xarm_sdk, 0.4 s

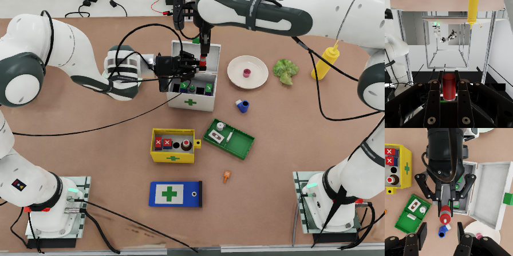R 407 -46 380, 0 0 -100, 100 -1 0, 50. L 409 -46 287, -1 -100 1, 100 -1 0, 24. Camera -231 7 1070, 44 -1 -90, -3 -100 0
right.set_servo_cartesian([407.0, -46.1, 380.3, -179.8, -0.2, 89.2])
right.set_gripper_position(482)
left.set_servo_cartesian([409.3, -46.3, 287.1, -32.6, 89.7, -123.1])
left.set_gripper_position(227)

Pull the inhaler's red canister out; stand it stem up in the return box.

right.set_servo_cartesian([407.7, -45.9, 378.1, -179.7, -0.1, 89.6])
left.set_servo_cartesian([409.3, -46.3, 287.1, -26.5, 89.7, -117.0])
left.set_gripper_position(0)
